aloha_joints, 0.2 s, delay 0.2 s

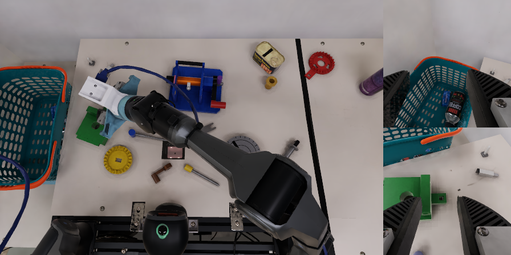R joints 52 123 -98 14 24 -27, 348 211 113, 35 64 -68, 91 -40 10, 43. L joints 61 40 -40 -53 45 58, 232 430 290, 84 39 -38, 42 -91 0, 67. Camera 109 -27 685, 29 1 -96, 1 -100 -1
[1.067, 0.696, -0.699, -0.928, 0.777, 1.016, 0.72, 0.907, 2.139, -1.714, 0.249, 0.417, -0.470, 0.46]

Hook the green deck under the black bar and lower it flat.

[1.069, 0.697, -0.698, -0.938, 0.781, 1.023, 0.72, 0.912, 2.239, -1.839, 0.359, 0.490, -0.556, 0.47]
